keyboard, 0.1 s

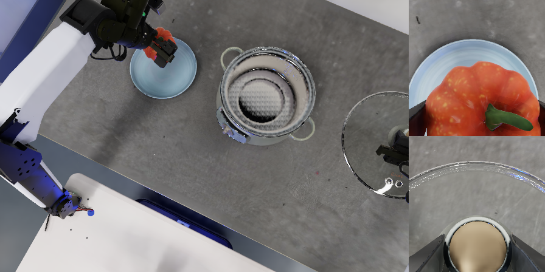R 416 556 91, 25 67 70, 94 0 -33, 45. L -114 625 341, 29 90 32, 74 0 -67, 73. Camera 796, 0 98 17, 100 0 0

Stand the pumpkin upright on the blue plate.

R> a20 w11 q2 x45 L> a3 f26 w1 x40
